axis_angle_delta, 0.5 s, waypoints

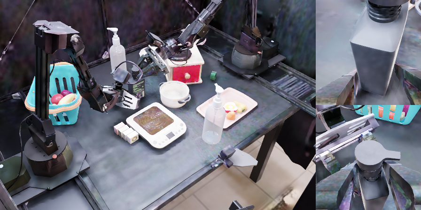R 110 57 126, 20 91 -37, 98 -20 3, 27. L 111 78 32, 34 -84 -42, -93 -37 -1, 42. Camera -663 551 786, 59 -45 -67, -61 -79 0

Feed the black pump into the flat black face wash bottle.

right position: 0.4 -0.1 -1.2; rotation: -0.95 0.14 -0.26 1.5; gripper: 0.0
left position: -0.1 0.0 0.0; rotation: 0.20 -0.70 -0.68 0.2; gripper: 0.0
